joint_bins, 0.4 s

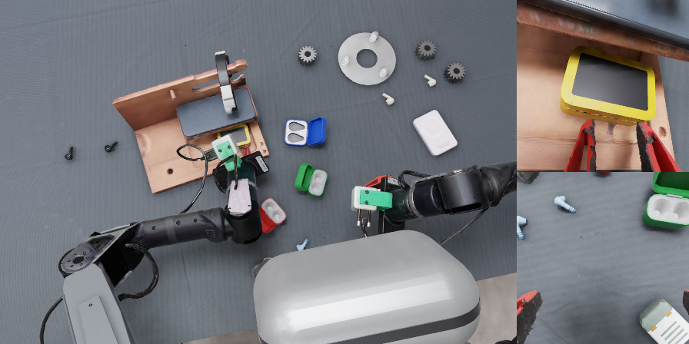R joints 16 121 -32 -34 -64 22, 263 -154 102, 11 44 -89, 94 -32 -5, 98. L joints -2 158 -64 91 87 -108, 463 60 37, 76 -12 -64, 11 -95 30, 27. Camera 165 84 1024, 24 -5 -97, -21 -98 0

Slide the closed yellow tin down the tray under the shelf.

128 128 128 128 128 128 255 122 129 118 123 118 128 66
